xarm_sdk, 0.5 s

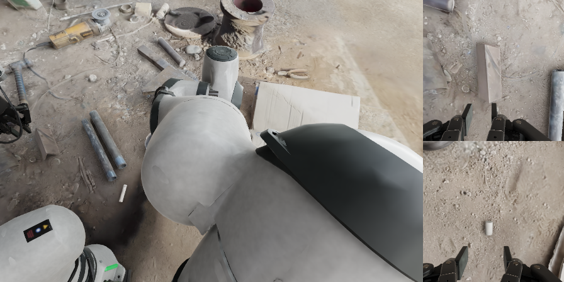R 408 -44 72, 0 0 -100, 8 -100 0, 51. L 390 557 135, 0 0 -100, 50 -87 0, 29. Camera -1 3 759, 49 -5 -87, -3 -100 4
right.set_servo_cartesian([407.7, -43.7, 72.4, -180.0, -0.1, 4.8])
right.set_gripper_position(481)
left.set_servo_cartesian([389.5, 557.3, 134.8, 179.9, -0.1, 29.8])
left.set_gripper_position(279)

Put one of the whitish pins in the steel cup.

right.set_servo_cartesian([425.6, -43.2, 32.1, -180.2, -0.2, 3.1])
right.set_gripper_position(480)
left.set_servo_cartesian([389.4, 557.3, 134.9, 180.0, -0.2, 29.8])
left.set_gripper_position(278)
